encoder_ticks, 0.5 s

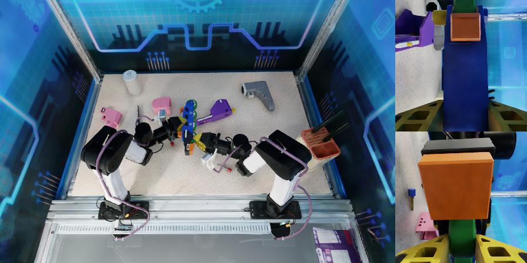R joints 38 103 22 82 -32 -89, 254 7 148, 33 94 1, 0 -1 100, 20. L joints -22 105 26 79 38 -90, 333 60 149, 50 -87 -1, 0 -1 100, 33. Camera -164 -8 951, 49 1 -87, 0 -100 -2
2481,3220,2296,2981,1681,1031,20,1802,3241,2343,2948,2485,1022,33

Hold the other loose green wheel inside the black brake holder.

2486,3219,2296,2979,1683,1027,7,1802,3241,2342,2948,2485,1021,19
